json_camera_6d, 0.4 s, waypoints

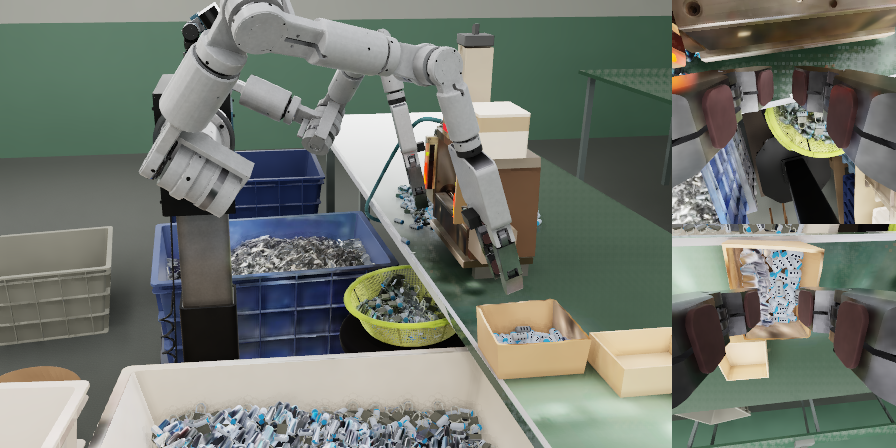R 332 108 1435, 33 83 44, -14 -42 90, 50. L 233 -52 2009, 25 95 20, -6 22 -97, 32. Camera 769, 0 -94 -34
{"right": {"position": [0.332, 0.108, 1.435], "rotation": [-0.933, 0.360, 0.022, -0.140, -0.417, 0.898], "gripper": 0.050}, "left": {"position": [0.233, -0.052, 2.009], "rotation": [0.967, -0.233, -0.107, -0.056, 0.216, -0.975], "gripper": 0.032}}

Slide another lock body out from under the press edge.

{"right": {"position": [0.332, 0.108, 1.434], "rotation": [-0.932, 0.361, 0.018, -0.146, -0.420, 0.896], "gripper": 0.052}, "left": {"position": [0.233, -0.053, 2.009], "rotation": [0.966, -0.233, -0.115, -0.064, 0.217, -0.974], "gripper": 0.037}}
